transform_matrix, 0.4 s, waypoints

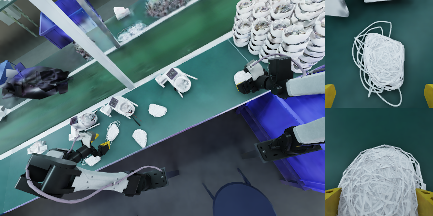R 333 -304 27, 68 25 -70, 33 -94 -1, 73. L 263 521 53, 56 -49 -67, -65 -76 0, 93. Camera 6 6 719, 43 18 -89, -22 -93 -29
right matrix: 0.659 0.330 0.676 0.333 0.221 -0.944 0.245 -0.304 0.719 -0.012 -0.695 0.027; gripper: 0.073
left matrix: 0.510 -0.649 0.564 0.263 -0.431 -0.761 -0.485 0.521 0.744 0.005 -0.668 0.053; gripper: 0.093

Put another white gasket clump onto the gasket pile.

right matrix: 0.657 0.327 0.679 0.334 0.222 -0.945 0.241 -0.305 0.721 -0.008 -0.693 0.029; gripper: 0.094
left matrix: 0.510 -0.649 0.565 0.263 -0.430 -0.761 -0.485 0.521 0.745 0.005 -0.667 0.053; gripper: 0.094
